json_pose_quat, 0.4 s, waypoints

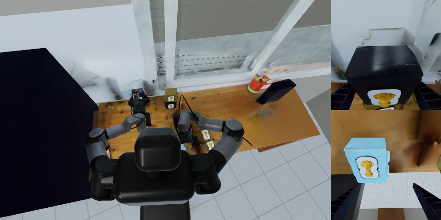R 182 -189 126, -30 -5 -95, 15 -99 0, 102. L 578 135 199, 94 11 -32, 12 -99 0, 89. Camera -36 -50 1242, 42 -1 -91, -5 -100 -1
{"right": {"position": [0.182, -0.189, 0.126], "rotation": [0.012, 0.985, 0.075, -0.154], "gripper": 0.102}, "left": {"position": [0.578, 0.135, 0.199], "rotation": [0.036, -0.810, -0.048, -0.583], "gripper": 0.089}}

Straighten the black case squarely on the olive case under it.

{"right": {"gripper": 0.103}, "left": {"position": [0.577, 0.138, 0.199], "rotation": [0.076, -0.805, -0.105, -0.578], "gripper": 0.070}}
